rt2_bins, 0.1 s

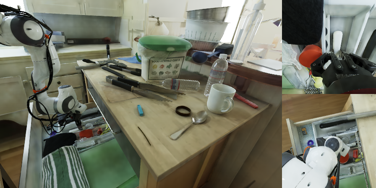R 474 175 -397, 11 -4 -99, 27 96 -1, 26. Camera 197 -636 312, 66 59 -48, 68 -73 4

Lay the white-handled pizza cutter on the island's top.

0 128 128 128 128 128 128 255
